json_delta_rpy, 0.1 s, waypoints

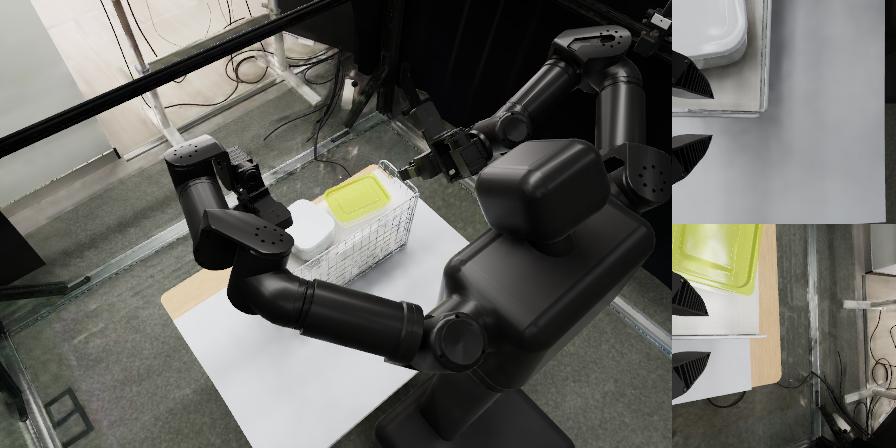R 397 -99 294, 60 -1 -80, -2 -100 0, 31. L 423 290 275, -25 1 -97, 2 100 1, 31. Camera -112 520 1208, 45 -34 -83, -62 -79 0

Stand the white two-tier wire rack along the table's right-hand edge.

{"right": {"position": {"x": -2.8, "y": -0.9, "z": -11.6}, "rotation": {"roll": -0.3, "pitch": 0.4, "yaw": 0.6}}, "left": {"position": {"x": -3.1, "y": -2.1, "z": -11.0}, "rotation": {"roll": -0.4, "pitch": 0.5, "yaw": 0.5}}}
